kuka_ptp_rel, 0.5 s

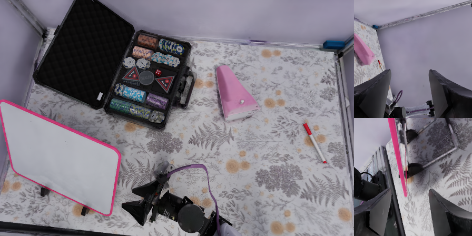R joints 60 110 36 68 -12 41, 181 128 104, 31 95 -10, 68 -29 -67, 53. L joints 35 104 83 51 79 -106, 422 393 395, 71 -70 10, -23 -10 97, 50. Camera 222 3 759, 28 2 -96, 7 -100 0

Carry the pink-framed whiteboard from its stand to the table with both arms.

R: PTP_REL {A1 -0.02, A2 -0.03, A3 0.17, A4 -0.26, A5 -0.19, A6 0.08}
R: GRIP(52.2)
L: PTP_REL {A1 0.12, A2 0.20, A3 0.11, A4 0.40, A5 0.22, A6 -0.30}
L: GRIP(49.7)
